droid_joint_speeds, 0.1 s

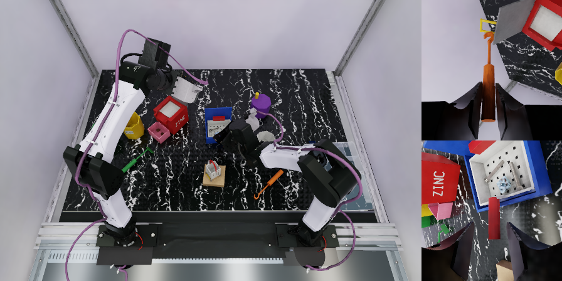R joints 40 99 48 16 10 65, 344 -14 72, 73 37 -57, -17 -71 -68, 38. L joints -22 101 114 -61 -2 95, 446 171 307, 63 -22 -74, -66 36 -66, 16. Camera -176 11 952, 51 1 -86, 0 -100 -1

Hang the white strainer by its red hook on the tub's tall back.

[0.00, -0.01, 0.01, -0.06, 0.01, 0.00, 0.55, 0.00, 0.00, 0.00, 0.00, 0.00, 0.00, 1.00]
